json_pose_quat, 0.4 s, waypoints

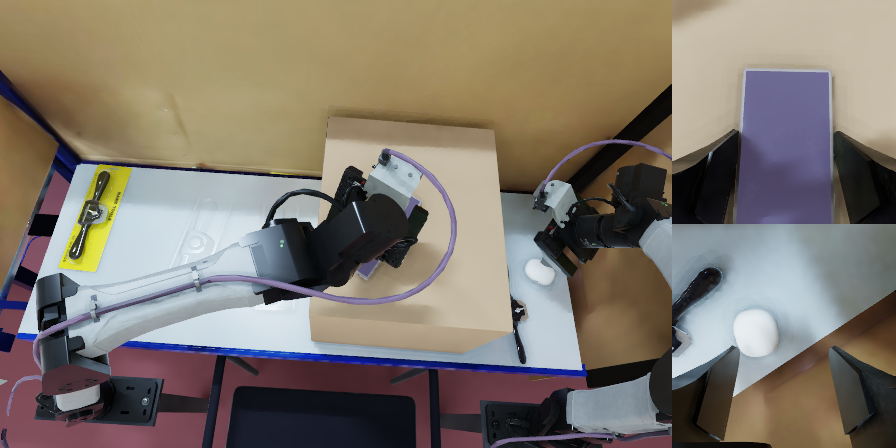R 331 -443 79, 32 30 -90, 81 -58 9, 76. L 288 -78 254, 75 -45 -48, -52 -86 0, 76. Camera 1 -5 860, 40 0 -91, 6 -100 3
{"right": {"position": [0.331, -0.443, 0.079], "rotation": [0.060, -0.863, -0.454, -0.214], "gripper": 0.076}, "left": {"position": [0.288, -0.078, 0.254], "rotation": [0.137, 0.829, -0.230, 0.491], "gripper": 0.076}}

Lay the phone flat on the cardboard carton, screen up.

{"right": {"position": [0.305, -0.440, 0.057], "rotation": [0.096, -0.869, -0.454, -0.170]}, "left": {"position": [0.278, -0.083, 0.227], "rotation": [0.129, 0.839, -0.240, 0.471], "gripper": 0.050}}
